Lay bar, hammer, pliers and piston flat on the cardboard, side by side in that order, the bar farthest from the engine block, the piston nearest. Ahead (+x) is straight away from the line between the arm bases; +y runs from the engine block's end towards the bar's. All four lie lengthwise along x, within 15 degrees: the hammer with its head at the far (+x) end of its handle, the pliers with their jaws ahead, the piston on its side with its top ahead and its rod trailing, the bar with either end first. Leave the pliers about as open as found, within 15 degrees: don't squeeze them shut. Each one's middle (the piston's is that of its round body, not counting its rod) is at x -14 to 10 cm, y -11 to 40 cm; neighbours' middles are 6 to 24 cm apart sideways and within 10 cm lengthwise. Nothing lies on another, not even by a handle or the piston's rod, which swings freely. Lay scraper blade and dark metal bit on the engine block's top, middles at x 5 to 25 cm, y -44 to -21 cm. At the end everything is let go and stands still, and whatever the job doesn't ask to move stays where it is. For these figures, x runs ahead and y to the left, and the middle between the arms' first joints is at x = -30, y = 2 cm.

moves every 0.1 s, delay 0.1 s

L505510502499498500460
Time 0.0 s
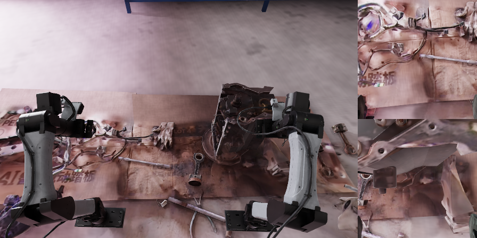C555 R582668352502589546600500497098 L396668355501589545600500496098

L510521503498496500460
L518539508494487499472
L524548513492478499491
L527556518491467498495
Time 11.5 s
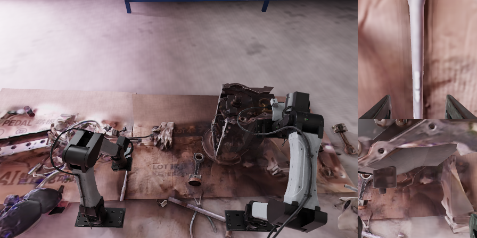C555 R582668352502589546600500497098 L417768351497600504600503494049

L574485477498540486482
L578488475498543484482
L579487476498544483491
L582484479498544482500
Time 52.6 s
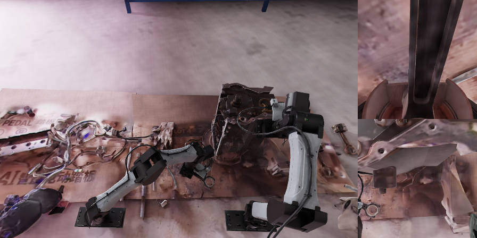C555 R582668352502589546600500497098 L500765349479597510454499411071

L531482531503560498490
L532483530503557498490
L529489527503550498490
L526494524502545498490
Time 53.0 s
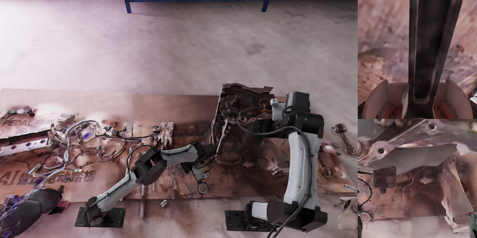C555 R582668352502589546600500497098 L507765356487597520413498452071

L520502519502534499490
L517508517501525498490
L514505515501515497490
L512501513501508496490
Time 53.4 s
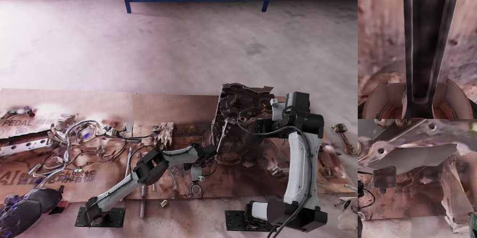C555 R582668352502589546600500497098 L510771359491597523401495484071

L513493512502503495490
L514488512502501494490
L511490510501500495490
L509493508500499496490
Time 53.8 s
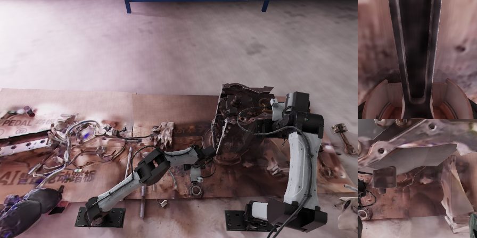C555 R582668352502589546600500497098 L510775359492597524401494490071

L506496506500499497490
L504499505499498497490
L504499505499498497528
L504498505499498497528
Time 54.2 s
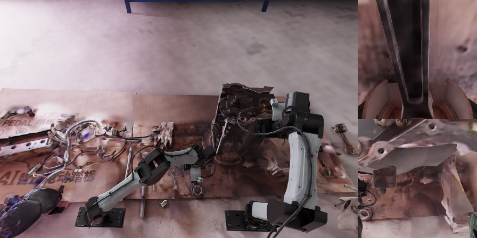C555 R582668352502589546600500497098 L510775360492597524401494490072

L504498505499498497525
L503498504
L502498504
L502498504
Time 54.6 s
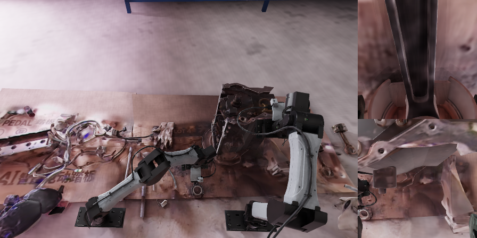C555 R582668352502589546600500497098 L511775360493597524401495490098

L502498503
L501499502
hold
L499502497
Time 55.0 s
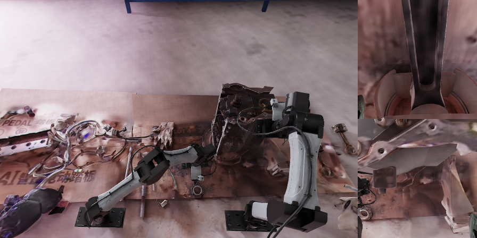C555 R582668352502589546600500497098 L512774361495597524401497489098

L499502497
L499502498
L498503498
L498503498
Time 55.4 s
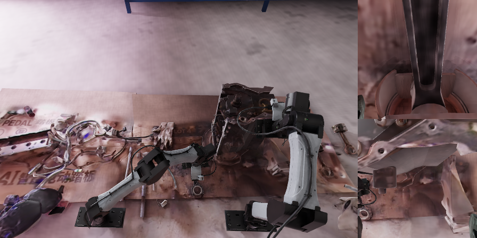C555 R582668352502589546600500497098 L512774361495597523401497489098

L499502499
L499502499
hold
hold
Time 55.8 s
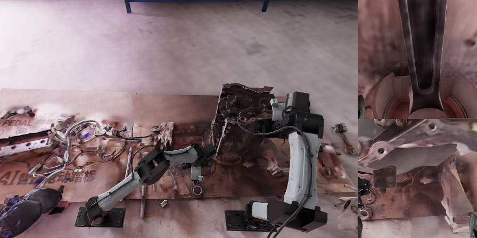C555 R582668352502589546600500497098 L511775361494597523401497489098

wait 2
L500488499
L501477498
R490507498500501500460 L501461496
R480514495499501500460 L503445496
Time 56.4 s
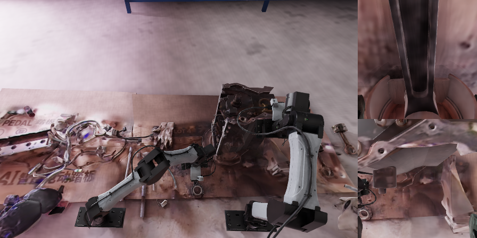C555 R582668352502589545600500497089 L510775360492597521401495488098

R460525492498504500473 L492433496500491496500
R449529491499508499493 L482426495499481494500
R441533491499512499500 L459431492495466492500
R442535493500517499500 L443441490492455492500
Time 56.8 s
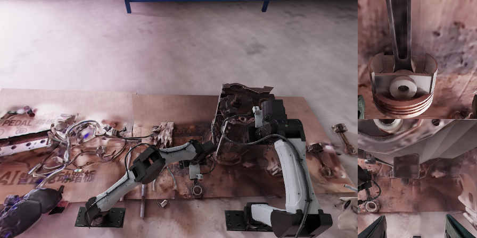C555 R566677348499592540600500502054 L506761357491598519402495479098

R444536494501520499500 L429451491490445491500
R445538493503522499500 L428455491491440489500
R445540492504522498500 L432455488493438487500
R445543490505522498500 L439454488495436485500
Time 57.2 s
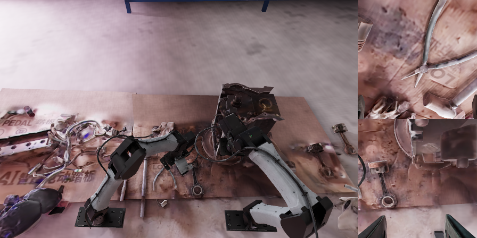C555 R543690342504593536600498496054 L480748353488599503427493432098

R446545488506521499500 L443454489498436484500
R447545487507521499500 L443456489499435484500
R448546485507519499500 L441459488501435484500
R447546483508517500500 L440462488503435484500
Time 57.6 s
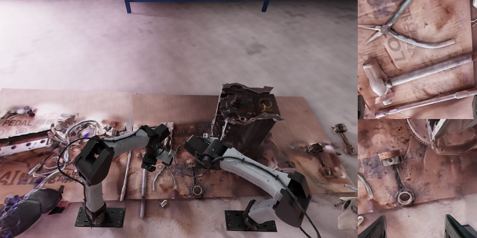C555 R523706335511593536599494485054 L457736348500600495483495402098

R449548480508515500500 L439465488505436485500
R450549478508513500500 L438467489507436486500
R450550478507512500500 L438470488510437487500
R448548478508510501500 L437474486511438488500
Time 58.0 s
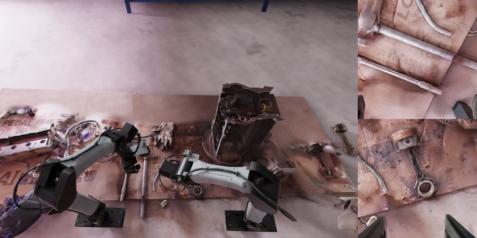C555 R505723325516592537597492477054 L434725342512599505549498413098

R445546477508509503500 L437477483513439489500
R446546475508507503500 L437480481514440491500
R449549474507506503500 L443483481514447493500
R453551474507505502500 L447485483513454496500
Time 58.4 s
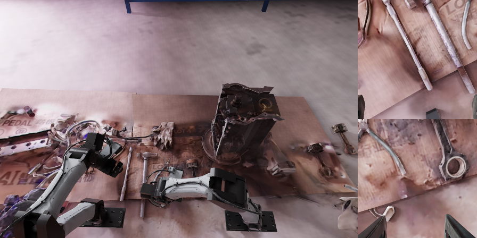C555 R486741315516591538596494473054 L413717336512595528592500460098

R461549478507504501500 L457489487510468499500
R467546482507503501500 L466491490507479500500
R481536491506502500500 L481495495504490501500
R490529498506502499500 L492498498503497501500
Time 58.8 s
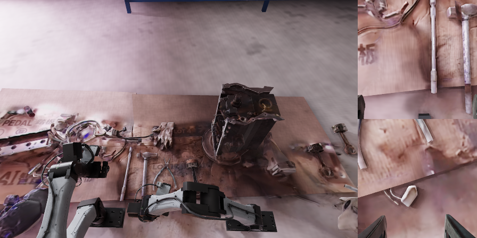C555 R472758306514591540596498471054 L400713331502592539600499498098

R499516503505502498500 L499498502503502501500
R502508505505501498500 L500497503504503502500
R504503505505501497500 L500497504504503502500
R506501505505500496500 L499497504505503502500
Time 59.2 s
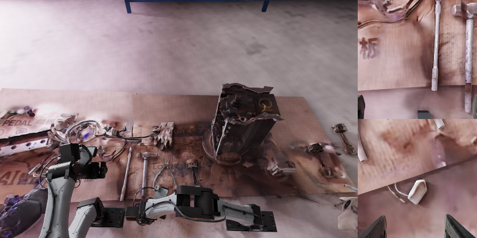C555 R469763305513591541595500470054 L399713330501593538600499500098

R507501505504500496500 L499497504504502502500
R508502504504500495500 L499498504504502501500
R508502503504500495500 L499499504
R507502502503500496500 L499500503
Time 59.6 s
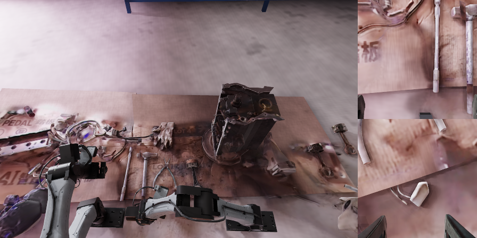C555 R469763306513590543595501470054 L399713331501592540600500498098

R506500500501500497500
R503499500
hold
hold
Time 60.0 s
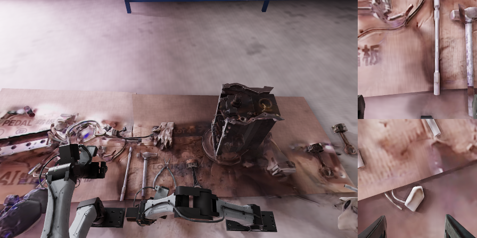C555 R471763306516588544595498470054 L399712331501591542600500497098

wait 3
R501511504
R503522507
R505534511
R508543512
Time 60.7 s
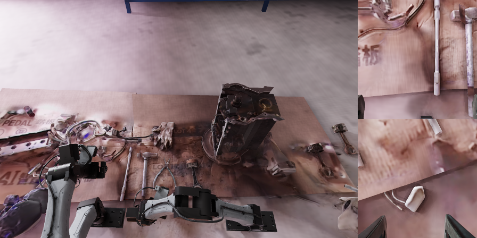C555 R471766306515588544595499470054 L399712331501591542600500497098

R507539513
R502530511
R498520507
R497514505
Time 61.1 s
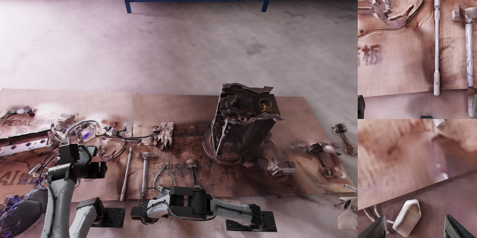C555 R473777309517588544595497469054 L399712331501591542600500497098

R497511505
R498510505
R499507505
R498505505
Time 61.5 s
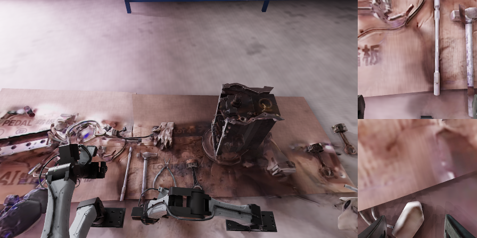C555 R473779309517588544595497470054 L399712331501591542600500497098

R498503505
R498503505
R499503505
R499503505
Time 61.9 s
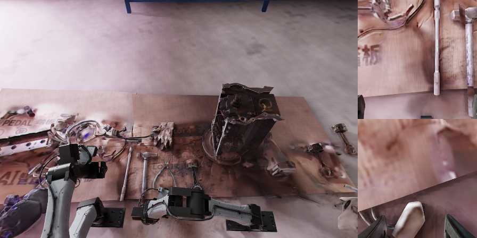C555 R473780309516588544595498470054 L399712331501591542600500497098

R499502504
R500502502
hold
hold
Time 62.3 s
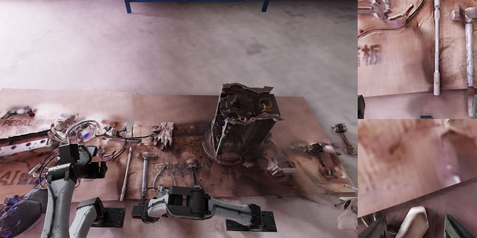C555 R472780310516589544595498470054 L399712331501591542600500497098

hold
R501500500500501500460
R501500500500501500460
R501500500500501500466
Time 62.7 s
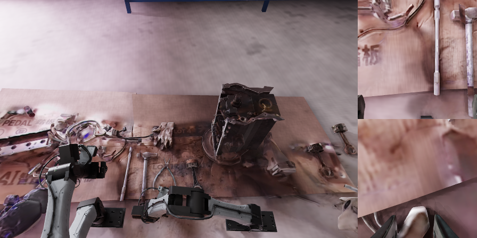C555 R472780310515589544595498470032 L399712331501591542600500497098

R501500500500501500473
R501500500500501500473
R501500500500501500473
hold
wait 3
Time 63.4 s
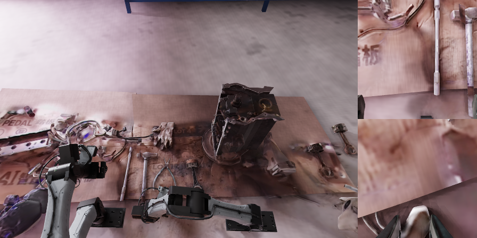C555 R472780310515589544595499470028 L399712331501591542600500497098

R500499489
R500497478
R504485479
R507473482500500499490
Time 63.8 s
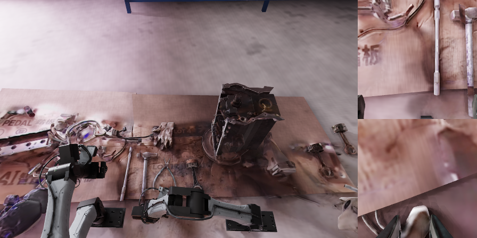C555 R473780308516588544595499468028 L399712331501591542600500497098

R515450497501501498490
R520427512501502499490
R521411522502502500490
R524407531503502500490
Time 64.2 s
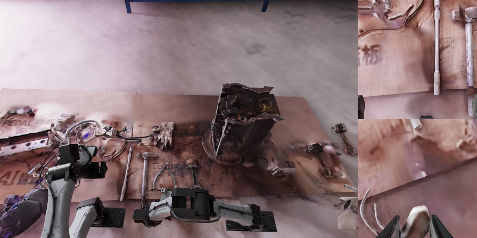C555 R478769307520588544594495467028 L399712331501591542600500497098

R531412534503501498490
R537418533502499495490
R540420532501497495490
R540420532501496495490
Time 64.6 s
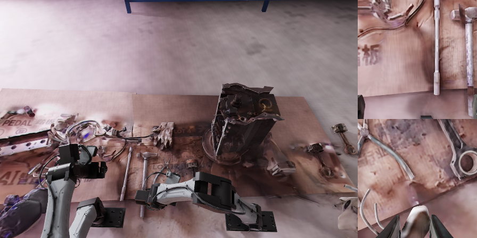C555 R485743318520587545592498462028 L399712331501591542600500497098

R542420532501495496490
R542420531501494497490
R543421531501493498490
R543421531501492499490
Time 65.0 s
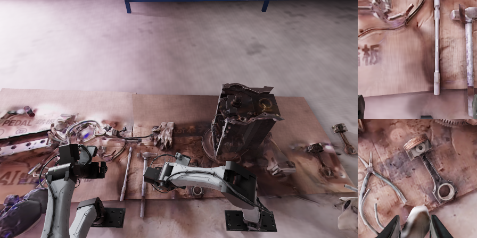C555 R497721330521586546592498461028 L399712331501591542600500497098

R545422531501491499490
R547423530502491499490
R551427527503490499490
R554430525503490499490
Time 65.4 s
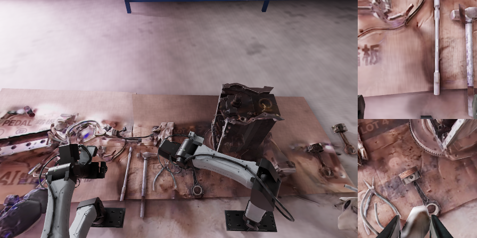C555 R511698342520586547593499462028 L399712331501591542600500497098

R558434524504490498490
R559436523504491499490
R560440522505490499490
R559442521505490499490
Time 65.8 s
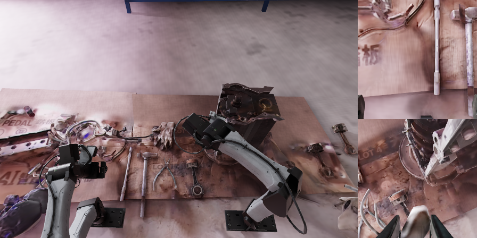C555 R531679353521584550593499463028 L399712331501591542600500497098

R559445523506489499490
R557447525507488500490
R556451529508487500490
R554453533509485500490
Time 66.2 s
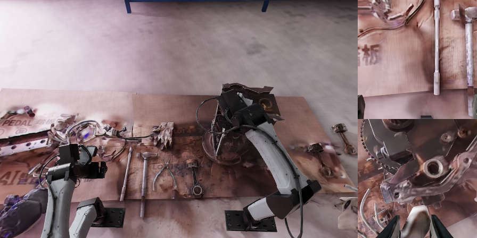C555 R556665362524582552592497462028 L399712331501591542600500497098

R549460544510482500490
R545468556510480500490
R535484569509477500490
R527492576509475500490
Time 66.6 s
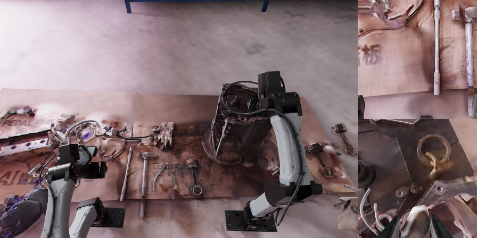C555 R578656374523580555594498465028 L399712331501591542600500497098

R514500571510475500490
R505503564511477500490
R496503548512480500490
R493499539513484500490
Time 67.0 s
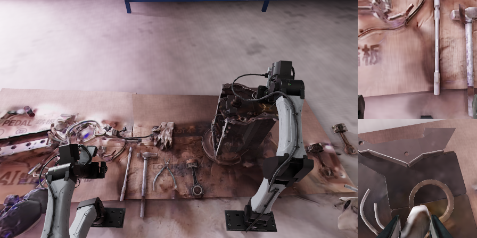C555 R588665393514582555598498479028 L399712331501591542600500497098

R492496527513488500490
R493498520512491500490
R494496515511493500490
R494488512512494500490
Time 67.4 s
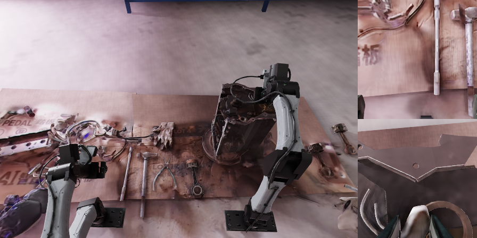C555 R587671398509581557599498487028 L399712331501591542600500497098

R494490510510495501490
R494492510509495501490
R494494508508495501490
R494497508507495501490
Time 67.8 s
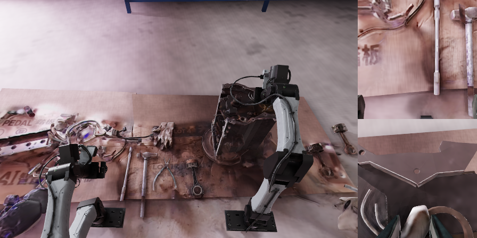C555 R587671399509579561599498487028 L399712331501591542600500497098

R494497507506495501490
R494497507505495502490
R494497506505495502490
R494497506504495502490
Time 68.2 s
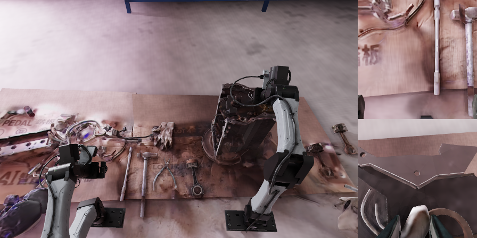C555 R587671399509577563599498488028 L399712331501591542600500497098

R493497506504495501490
R493497505504496501490
R494497505503496501490
R494497503503497502490
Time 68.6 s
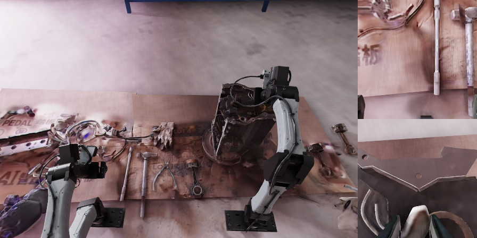C555 R587671400508576564599498489028 L399712331501591542600500497098

R495498502502498501490
R497498502
R498498500
R498498499
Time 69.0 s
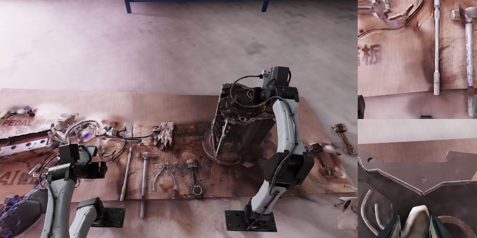C555 R586671401506575566600499491028 L399712331501591542600500497098

R498498499
R499498499
R500498499
R500498499
R500498499
R500498499
R501498499
R501498499
R501498499
R500498499
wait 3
R501499499500500500525
R500499499500500500525
R500498499500500500522
R500497501
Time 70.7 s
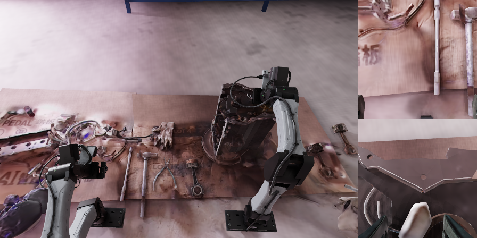C555 R586671400506576564600500491051 L399712331501591542600500497098

R501496502
R500495503
R500496503
R500495503
R501496503
R501496502
R501496502
R500496502
R500497501
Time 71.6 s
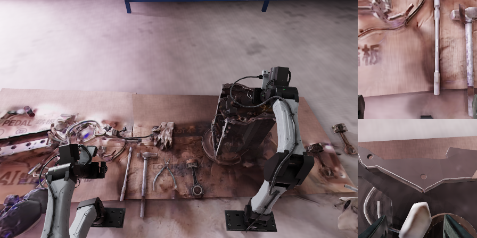C555 R586671400506576565600500491052 L399712331501591542600500497098

R500498501
hold
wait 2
R500491496
R499482493
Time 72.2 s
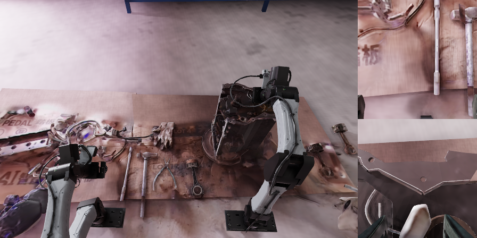C555 R586670401506575566600500491052 L399712331501591542600500497098

R489468485501498501500
R479464478501496502500
R460468470501493504523
R441468464502490505523
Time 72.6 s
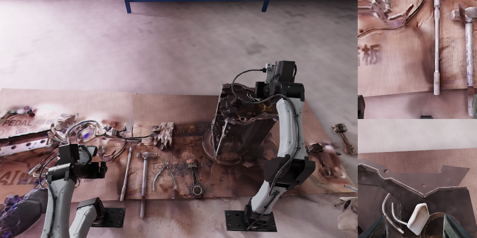C555 R584658398505571570600500492057 L399712331501591542600500497098

R426478465502487505512
R421490469501486504500
R423515477496485502500
R427533486493486500500
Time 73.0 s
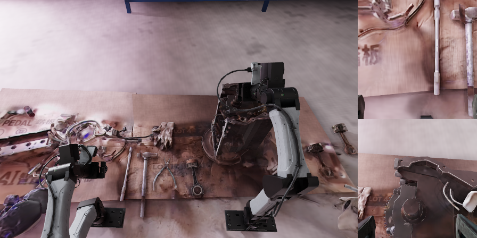C555 R559647387490566575599504510074 L399712331501591542600500497098

R432546495492487498500
R434549498494488497500
R437549501496488496500
R438549503497488496500
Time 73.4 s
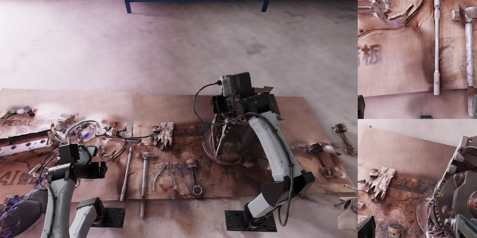C555 R534659383476572566595504530074 L399712331501591542600500497098

R440552506497488496500
R439559508496488495500
R439566508495487494500
R439568507496487494500
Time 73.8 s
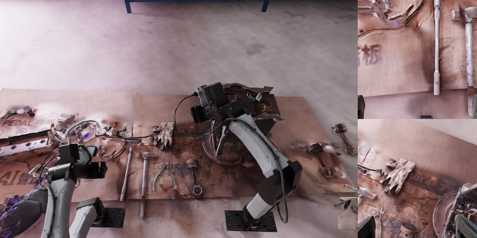C555 R513673381468574559589503545074 L399712331501591542600500497098

R440567505497486495500
R439567503498485496500
R439567502499484497500
R439569500500484498500
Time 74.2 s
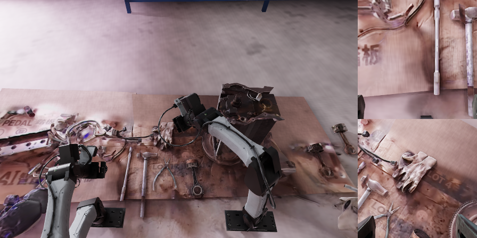C555 R493691382462577551582502558074 L399712331501591542600500497098

R439571497500483499500
R440572494501483499500
R441573492501483500500
R442574490502483501500
